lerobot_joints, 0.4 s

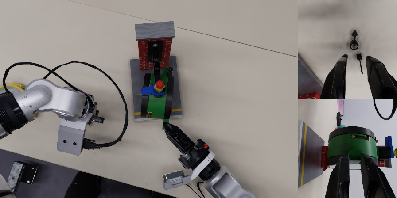R joints -3 -43 23 -11 -62 -29 -19, 243 -51 97, 59 81 2, -1 -2 100, 14. L joints -72 61 -68 -5 24 -44 -74, 252 128 50, 7 0 -100, 6 100 0, 23. Camera 142 -30 848, 20 4 -98, 18 -98 0
{"right_j1.pos": -3.3, "right_j2.pos": -43.0, "right_j3.pos": 22.5, "right_j4.pos": -11.5, "right_j5.pos": -61.8, "right_j6.pos": -28.7, "right_j7.pos": -18.7, "right_grip.pos": 17, "left_j1.pos": -71.7, "left_j2.pos": 60.9, "left_j3.pos": -67.6, "left_j4.pos": -4.7, "left_j5.pos": 24.1, "left_j6.pos": -44.3, "left_j7.pos": -73.8, "left_grip.pos": 28}

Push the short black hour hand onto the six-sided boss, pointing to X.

{"right_j1.pos": -10.3, "right_j2.pos": -46.9, "right_j3.pos": 23.7, "right_j4.pos": -2.8, "right_j5.pos": -60.6, "right_j6.pos": -37.9, "right_j7.pos": -24.3, "right_grip.pos": 0, "left_j1.pos": -68.3, "left_j2.pos": 58.4, "left_j3.pos": -68.0, "left_j4.pos": -3.8, "left_j5.pos": 30.7, "left_j6.pos": -42.4, "left_j7.pos": -71.0, "left_grip.pos": 29}
